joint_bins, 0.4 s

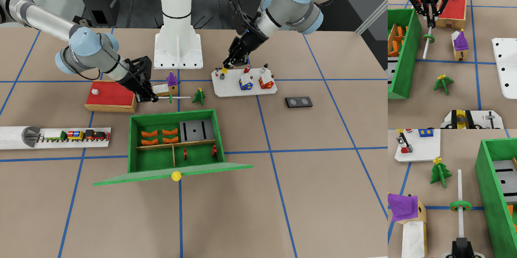R joints 31 -68 100 -51 118 -10, 379 -107 101, 0 47 -88, 100 -1 0, 17. L joints -26 -92 -124 -129 -113 5, 277 199 186, 2 -50 -86, -100 -3 0, 16. Camera 804 7 707, -41 7 -91, 6 100 5

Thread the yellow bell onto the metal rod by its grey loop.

128 128 128 128 128 128 0 124 115 135 135 123 131 0
